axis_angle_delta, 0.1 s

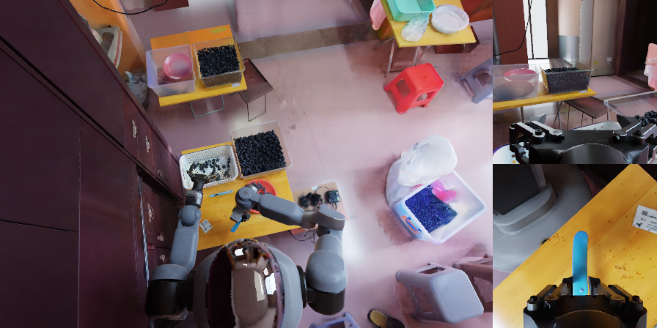R 269 29 91, -16 12 -98, 55 84 1, 22. L 549 198 228, 96 -17 -23, -17 -98 0, 103. Camera 73 -7 1459, 35 -1 -94, -4 -100 -1

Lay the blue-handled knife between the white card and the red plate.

right position: 1.0 1.0 -0.8; rotation: 0.00 0.01 1.00 9.5; gripper: 0.0
